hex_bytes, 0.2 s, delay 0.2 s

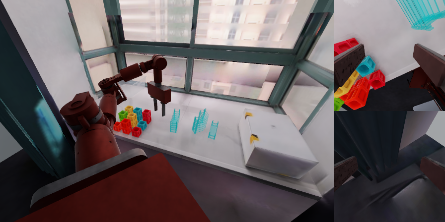R 690 688 -109, 65 65 40, 52 0 -85, 94. L -42 454 685, 2 100 -1, 63 -2 -78, 70. Base. Head 58 33. Camera 589, 0 55 84, 100 0 0

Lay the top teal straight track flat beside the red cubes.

8008008008008008000009128C783C80B7FB5C7401800800800800800
